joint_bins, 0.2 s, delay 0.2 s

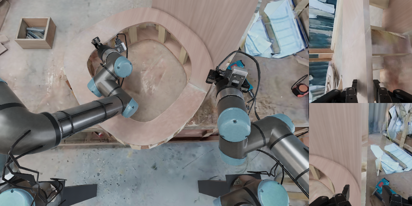R joints 109 -109 134 -166 -120 -158, 434 -304 347, 80 -25 -54, -30 -95 0, 61. L joints 44 -56 101 -147 -30 -166, 706 236 144, 70 52 -49, -39 -29 -87, 31. Camera 80 -16 999, 34 -3 -94, -3 -100 2

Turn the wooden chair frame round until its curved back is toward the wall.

128 128 128 128 128 128 179 128 127 128 130 128 127 0
